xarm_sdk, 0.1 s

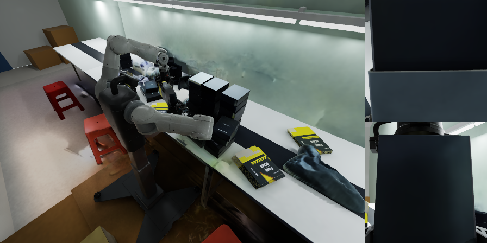R 353 -17 285, 42 87 24, 90 -44 1, 53. L 414 112 299, -7 -17 -98, -90 43 -1, 58. Camera -295 -755 974, 52 52 -67, 69 -72 -1
right.set_servo_cartesian([353.2, -16.9, 285.3, 1.5, -76.2, -117.3])
right.set_gripper_position(570)
left.set_servo_cartesian([414.4, 112.2, 298.6, -179.4, -10.9, -115.8])
left.set_gripper_position(623)

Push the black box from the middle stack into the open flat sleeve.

right.set_servo_cartesian([369.7, 20.8, 276.4, 1.1, -76.5, -116.6])
right.set_gripper_position(134)
left.set_servo_cartesian([414.4, 112.4, 298.8, -179.4, -10.8, -115.8])
left.set_gripper_position(504)
